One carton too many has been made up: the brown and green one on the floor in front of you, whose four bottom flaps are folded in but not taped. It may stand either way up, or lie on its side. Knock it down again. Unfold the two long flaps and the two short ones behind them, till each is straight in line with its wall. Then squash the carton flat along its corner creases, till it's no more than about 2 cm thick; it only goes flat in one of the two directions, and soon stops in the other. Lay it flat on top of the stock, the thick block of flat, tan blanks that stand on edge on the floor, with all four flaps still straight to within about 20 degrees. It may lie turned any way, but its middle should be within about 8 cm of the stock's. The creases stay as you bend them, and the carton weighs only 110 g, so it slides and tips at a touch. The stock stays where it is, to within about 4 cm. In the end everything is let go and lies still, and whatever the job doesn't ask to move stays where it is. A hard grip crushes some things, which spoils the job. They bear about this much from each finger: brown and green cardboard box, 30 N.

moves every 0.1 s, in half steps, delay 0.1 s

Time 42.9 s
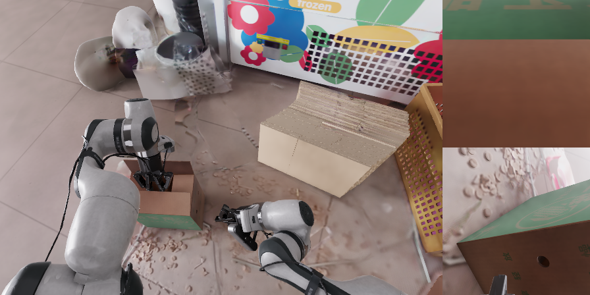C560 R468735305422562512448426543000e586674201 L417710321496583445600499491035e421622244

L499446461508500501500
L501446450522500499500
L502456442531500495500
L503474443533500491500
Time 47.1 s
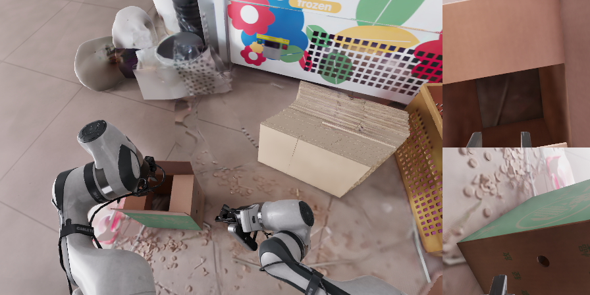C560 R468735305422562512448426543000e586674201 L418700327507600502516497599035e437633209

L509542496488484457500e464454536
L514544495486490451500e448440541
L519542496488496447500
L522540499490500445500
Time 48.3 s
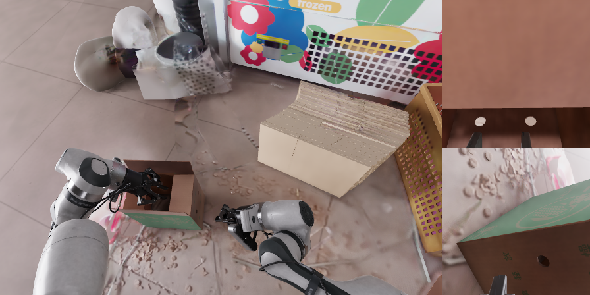C560 R468735305422562512448426543000e586674201 L425720325560580496507500600035e421618224

L541532502499502491500
L529514506500502493500
L519506506
L513484508
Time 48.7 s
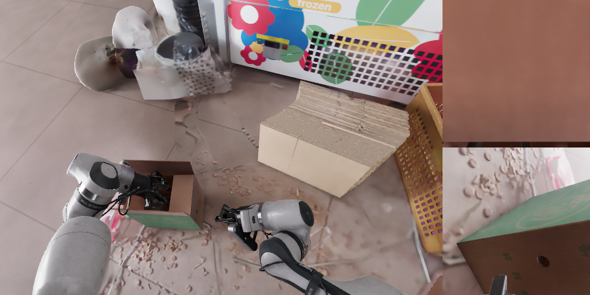C560 R468735305422562512448426543000e586674201 L429724325562578496507500600035e419616226

L512466506
L512448506
L517434503
L523428498497502502500
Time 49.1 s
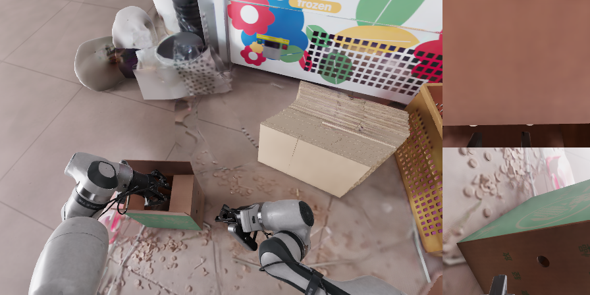C560 R468735305422562512448426543000e586674201 L429719326564577498507497600035e419616224

L528428494495502506500
L536430488494504522500
L542432487494504536500
L541440485495502548500
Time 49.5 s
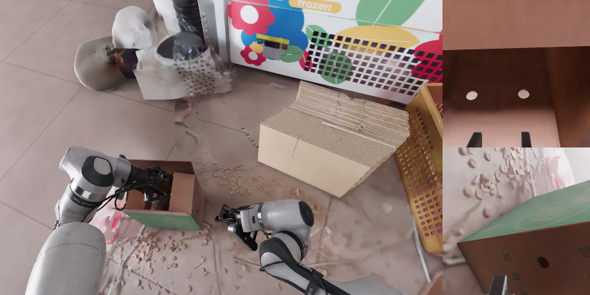C560 R468735305422562512448426543000e586674201 L432710327561579498507497600035e421618219

L538448485497502554500
L534460482498500558500
L531466485498498558500
L529474486498498558500e556558462
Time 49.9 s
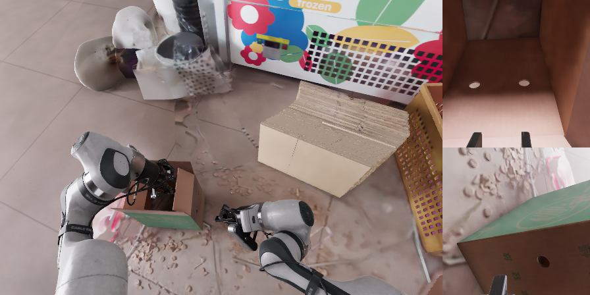C560 R468735305422562512448426543000e586674201 L439703326540591499509497600035e429624210

L532480489498496558500e553556474
L535486490498496558500
L540488491498496558500
L527494493497496544500
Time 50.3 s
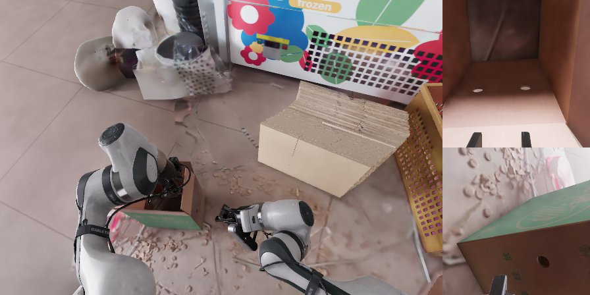C560 R468735305422562512448426543000e586674201 L445700325516599501510497599035e435631205

L512496496497496530500
L466502500496494532500
L426506504496494542500
L409506507495494548500
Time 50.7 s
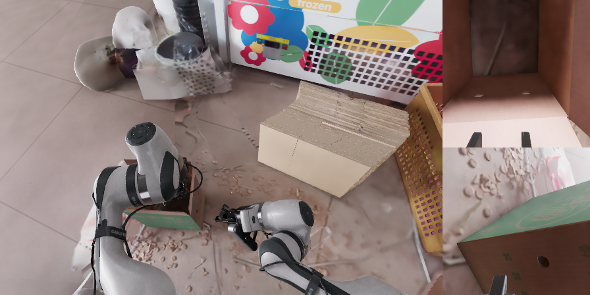C560 R468735305422562512448426543000e586674201 L444700325502600503510497599035e439636203

L413506506498494548500
L425506505497494544500
L448504503498496534500
L455504503497496530500
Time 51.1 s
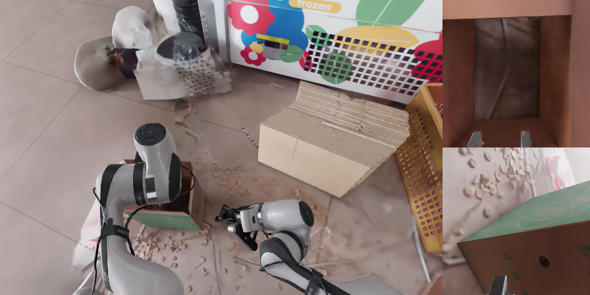C560 R468735305422562512448426543000e586674201 L434701326484599504510498600035e442640204

L460502502497496527500
L460500502497496527500
L462500503498496524500
L465502503497498522500
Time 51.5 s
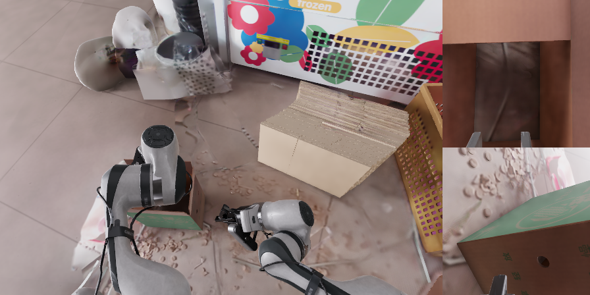C560 R468735305422562512448426543000e586674201 L429701326476597504509498600035e444643204

L468502504495498521500
L468502504495498521500
L468502504497498520500
L474500504497498517500
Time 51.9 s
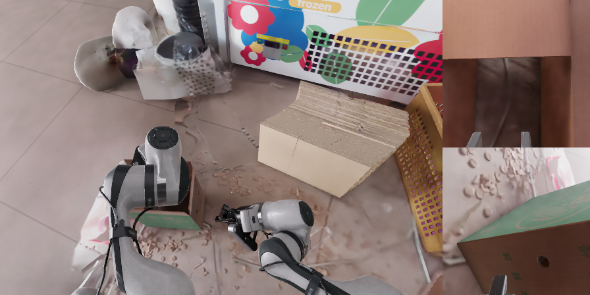C560 R468735305422562512448426543000e586674201 L426702326470595504509498600035e445645204

L480500503498498514500
L484500502497498512500
L485502503495498511500
L487502502495498511500
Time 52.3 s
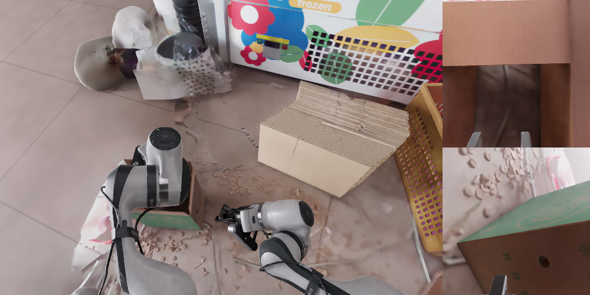C560 R468735305422562512448426543000e586674201 L425702326468595505509498600035e446646204

L487502502497498510500
L492500503496498508500
L497498502
hold
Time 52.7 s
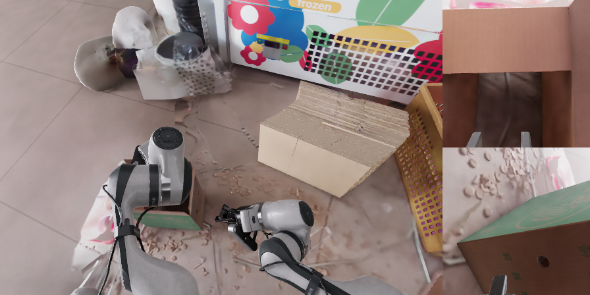C560 R468735305422562512448426543000e586674201 L423702327465594503509500600035e446647205

L503496498
L502498496
L502498496
hold
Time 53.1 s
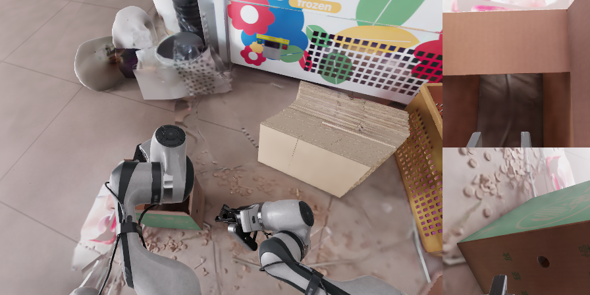C560 R468735305422562512448426543000e586674201 L424702327464593502508501600035e447647206

hold
hold
L480522500502500513500
L459544498503502528500
L460544499504502526500
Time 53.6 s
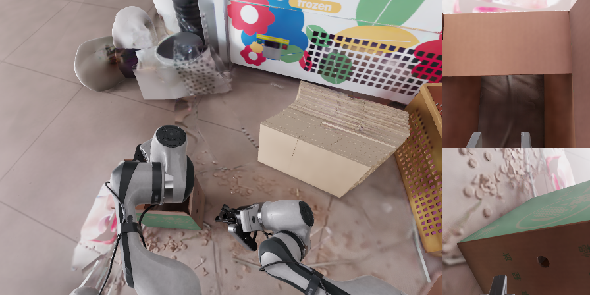C560 R468735305422562512448426543000e586674201 L422703326461592501508502600035e447649205

L449558505509504536500
L437562509511504542500
L445548510510504535500
L448550511509504526500
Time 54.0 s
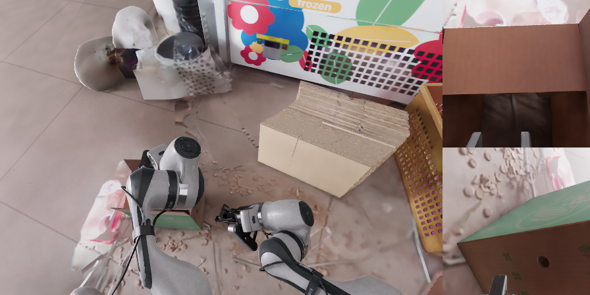C560 R468735305422562512448426543000e586674201 L416712325446584501508503600035e451656204

L449548512509504519500
L449552512508504514500
L451560514507504512500
L458550513508504507500
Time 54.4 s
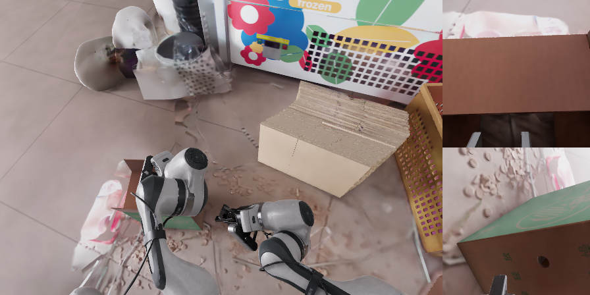C560 R468735305422562512448426543000e586674201 L410719325438579503508503600035e453662204

L463540514507504502500
L477524512506502498500
L487514512506504495500
L497492512506504495500
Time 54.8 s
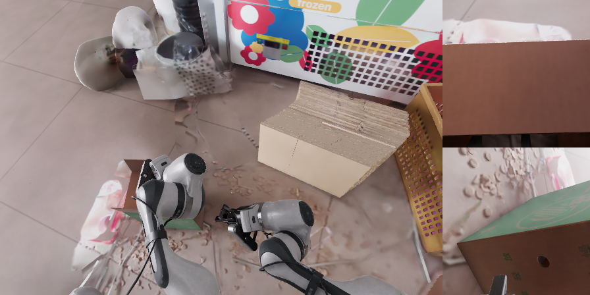C560 R468735305422562512448426543000e586674201 L405722326436577502507503600035e454665204

L499474513506504495500
L498458511506504495500
L497446510504506495500
L492438506501506494500
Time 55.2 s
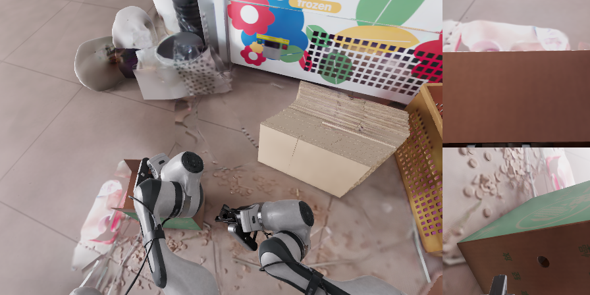C560 R468735305422562512448426543000e586674201 L405718327437577504507500600035e453664204

L486436501500506493500
L479438498497504480500
L472442498494504468500
L468452496491504454500
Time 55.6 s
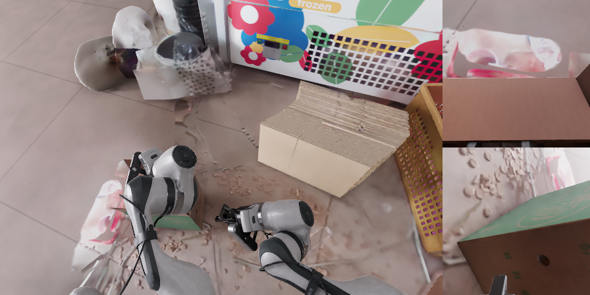C560 R468735305422562512448426543000e586674201 L402708328440579506508498600035e452660205

L469466498490504445500
L472478498491504440500
L478488501491504437500
L478494501493504436500
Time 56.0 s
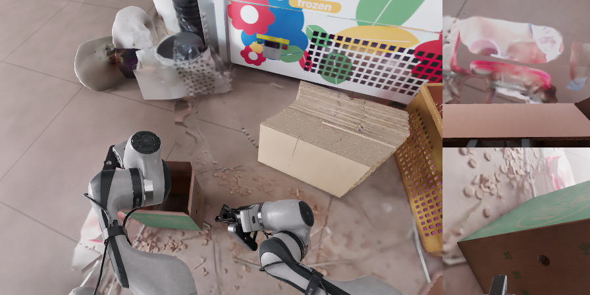C560 R468735305422562512448426543000e586674201 L395701328458591503507500600035e448648209

L478498501493506436500
L475502503494506438500
L471504504494506438500
L485508503497506452500
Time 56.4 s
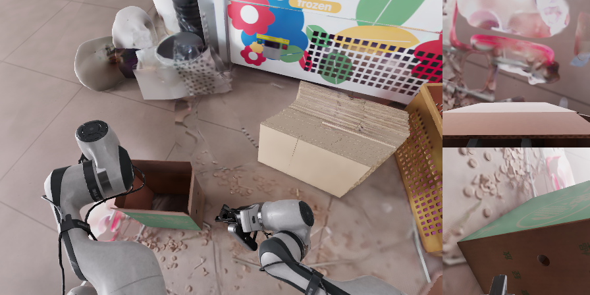C560 R468735305422562512448426543000e586674201 L389698328482598501507501600035e440636214

L498510504498506467500
L520490503501506477500
L530468500500506483500
L534446502501506484500
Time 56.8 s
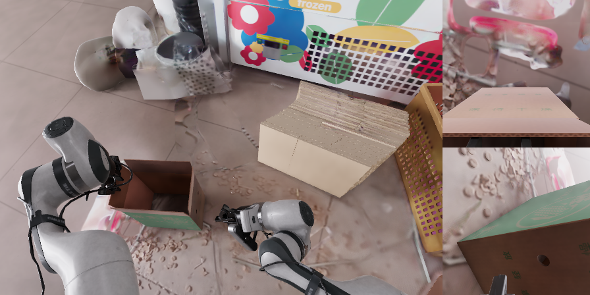C560 R468735305422562512448426543000e586674201 L387697328494600499507502600035e435629217

L533432501502504486500
L526450501503504488500
L517472500500504490500
L513494498500504493500
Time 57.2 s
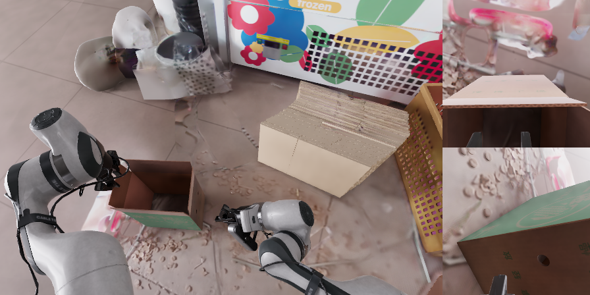C560 R468735305422562512448426543000e586674201 L390689329497600500508500600035e434628217

L510504497500504493500
L509504499500502493500
L509504499500502493500
L509504499500502493500
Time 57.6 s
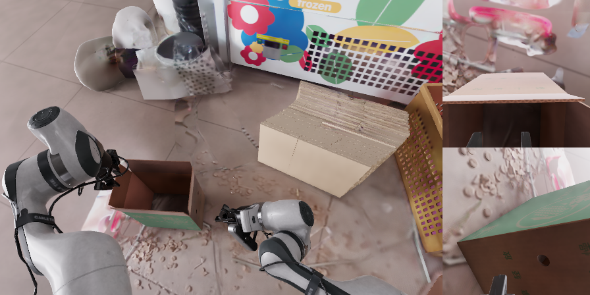C560 R468735305422562512448426543000e586674201 L390689329498600500509500600035e433627217

L506502498
L504502499
hold
hold
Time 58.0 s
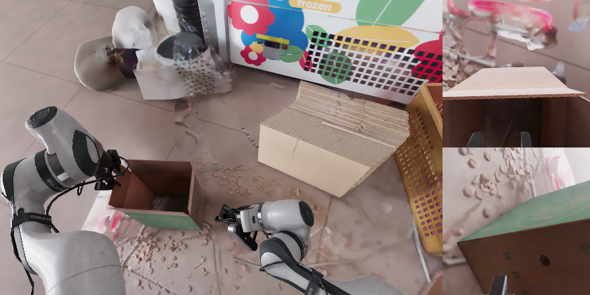C560 R468735305422562512448426543000e586674201 L391689329501600499509501600035e432626217

hold
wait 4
R471500501 L476498490501500492490
R441500504500502500500 L452498478500500480490
R418500506 L439498470499500471493
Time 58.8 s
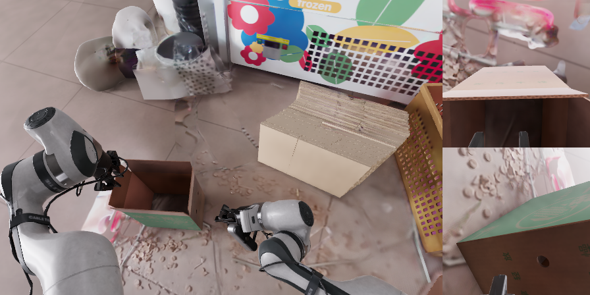C560 R466734305421560512449425543000e586673204 L389689327503600500509500600025e430624217

R432506505 L428498463496502461485
R458510506498502494500 L426500463493502453485
R487512509499504491500 L440500472494504458488
R507514512500506490500 L451508477493504453504
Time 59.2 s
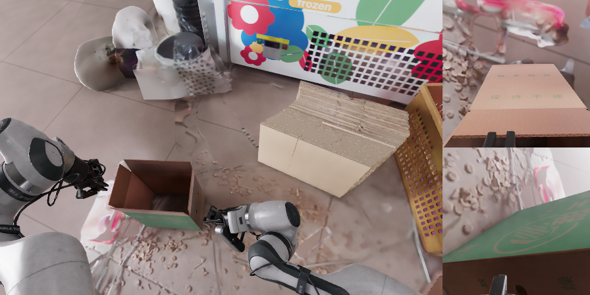C560 R456734304420559511450425543000e587672211 L377688321520598499508500600010e423619219

R511512515501506492500e498492507 L459518478495504449500
R509510513501506492500e499496506 L475538483494504445513
R505508511501504494500 L487554489495504442508
R502504506 L500566497495504439517
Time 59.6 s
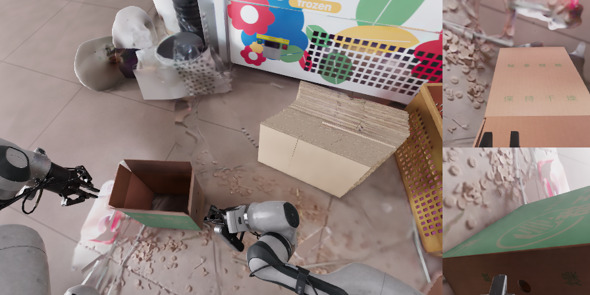C560 R457735305422561513449426544000e586671212 L371693317542591496508500600025e410612224

R500504503 L511570502494504438510
L514570505494504438518
L513572511495504439510
L513572515498504440518
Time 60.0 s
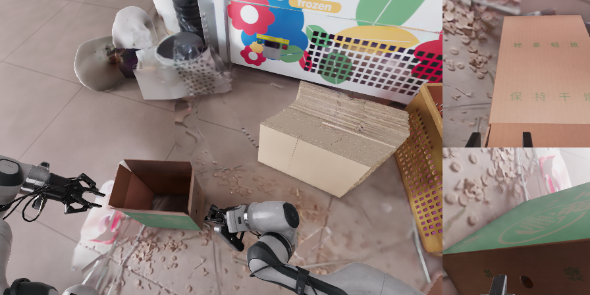C560 R458735305423562513449426544000e586671212 L372704315566575492509502600046e391607231

L511574519500502438510
L510574520500502438519
Re502516496 L509576519500502438510
Re504518495 L505576516498504440519
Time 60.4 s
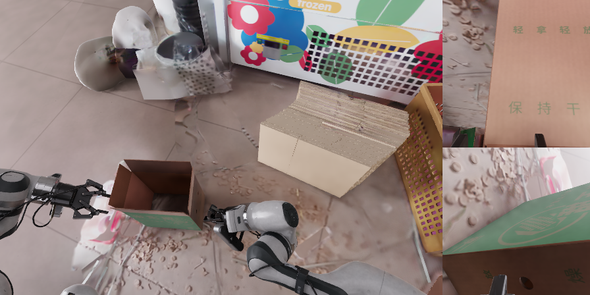C560 R457735305423562513448426544000e586671213 L375716315584553492508502600066e365608238

L501574519499504441510
R497496500 L498574521500504443523e295614558
R497494500 L497572520501504447514e322622558
R499496498 L499564518503504456513
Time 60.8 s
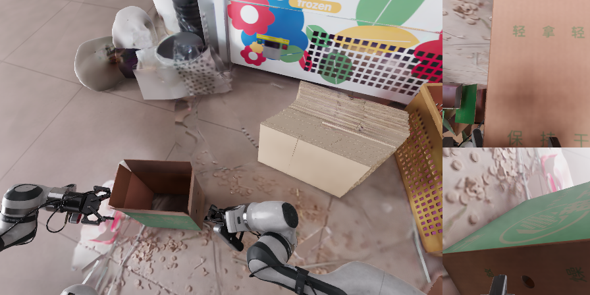C560 R457736306423562513448426544000e586672213 L376727315596528492508503600086e338619244

L506550515503506470500
L511536515504506482500
L511526512506506491500
L509522509505506496500
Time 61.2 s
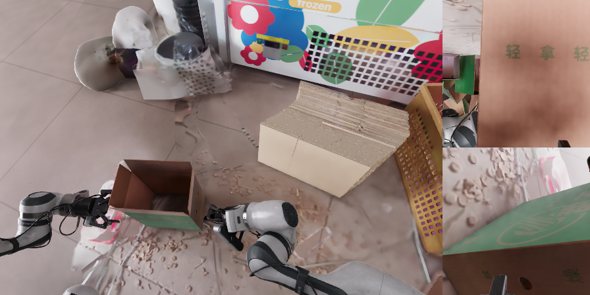C560 R457735305422562513449426544000e587673213 L379733316599513492508503600089e325630249

L506520505506506498500
L504520505506504501500
L502520503506504501500
Re502508496 L502522503506504501500
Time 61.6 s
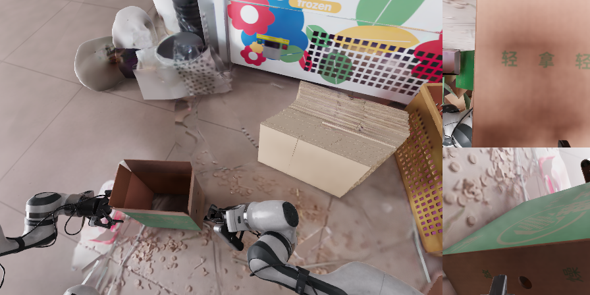C560 R457735306422562513449426544000e587674212 L382735316599511491509503600089e323632250

Re500508497 L502520503506504501500
L500516503506504501500
L497512502507504502500
L494510502507504502500
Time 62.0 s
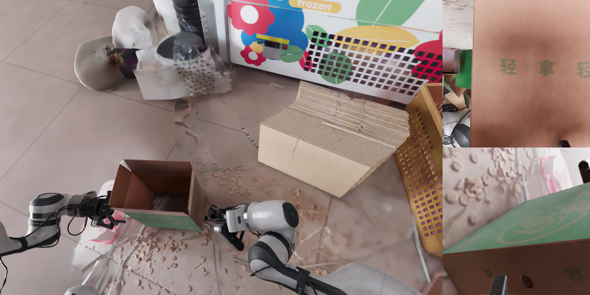C560 R458735306423562513448426544000e587675212 L383737316599510491509503600089e322634251

L492508503507504502500
L492508503507504502500
L492506503505502504500
L495504504
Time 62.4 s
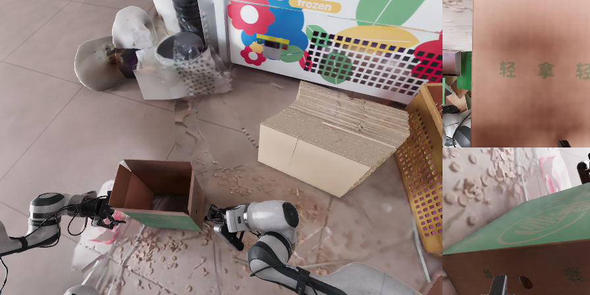C560 R457735305422562513449426544000e587675212 L382737316599511490510501600089e322634251

hold
hold
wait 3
R484504502 L515500497
R469510505 L529500496
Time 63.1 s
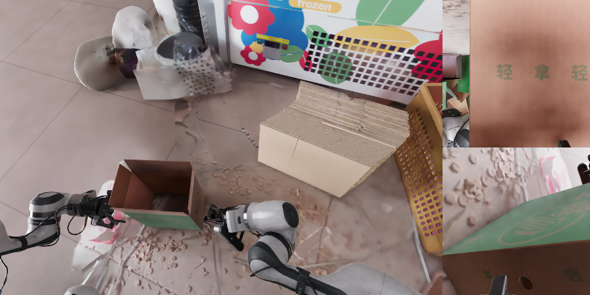C560 R457735305423562513448426544000e587675213 L382738317599512490510500599089e322634252

R453512507 L542500494
R444514511 L552498494
R458512513 L558494495
R477512517 L559490496
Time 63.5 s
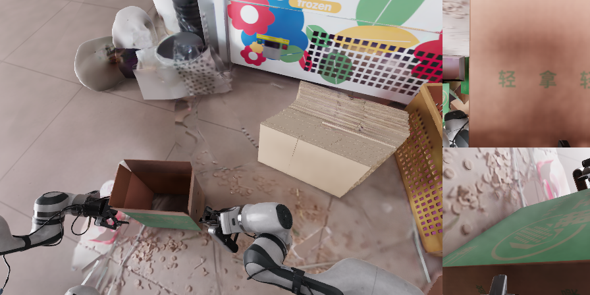C560 R450736304421561512449426544000e587675217 L387739315599512488512500599089e323634253

R494510519 L559488499
R503506518e496486518 L560488501
R501506514e496490515 L567490500
R499504513 L568488502
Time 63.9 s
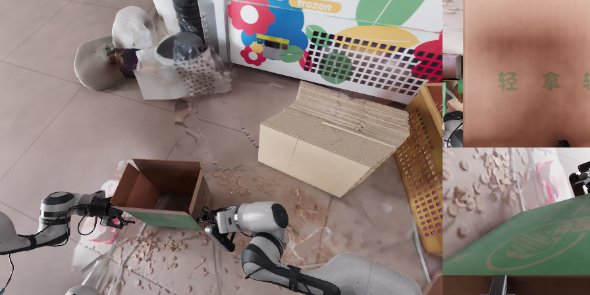C560 R450737305422561512449426544000e586675221 L393739316599512489511500599090e323634253

R498504511 L552488497498498501489
R496502508 L537488490498498501489
R494502505 L525488484498498501480
R494500502 L519488481498498501489
